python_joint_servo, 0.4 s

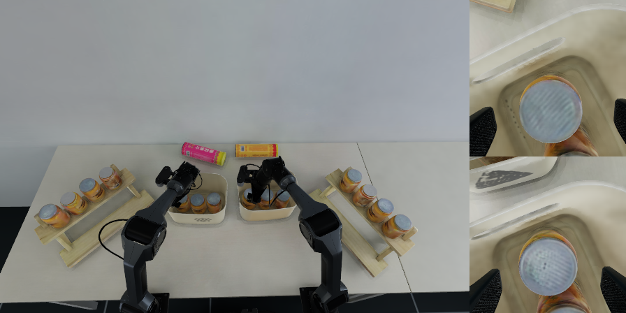R joints 23 118 -96 14 62 -57, 403 -84 124, 8 26 -96, 96 -30 0, 83. L joints -22 116 -89 20 68 -88, 400 212 121, 13 26 -96, 90 -43 1, 93. Camera -84 21 1085, 57 -3 -82, -4 -100 1
right.servo_j([0.402, 2.067, -1.675, 0.243, 1.088, -0.987])
right.gripper.move(0.083)
left.servo_j([-0.390, 2.031, -1.559, 0.346, 1.186, -1.538])
left.gripper.move(0.093)

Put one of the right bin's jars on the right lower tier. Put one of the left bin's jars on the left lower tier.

right.servo_j([0.406, 2.106, -1.602, 0.271, 0.977, -1.021])
left.servo_j([-0.388, 2.076, -1.496, 0.354, 1.080, -1.576])
